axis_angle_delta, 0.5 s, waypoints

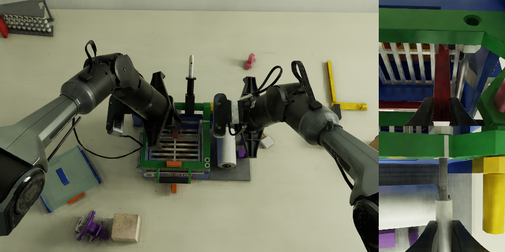R 361 -126 88, 25 24 -94, 97 -1 26, 12. L 352 9 102, -1 -49 -87, 100 -1 -1, 13. Camera 3 2 849, 42 -3 -91, 0 -100 4

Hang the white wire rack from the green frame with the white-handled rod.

right position: 0.0 2.0 -0.2; rotation: 0.96 0.28 0.07 0.6; gripper: 0.7
left position: 0.0 0.0 0.0; rotation: 0.52 -0.32 -0.79 0.2; gripper: 0.0
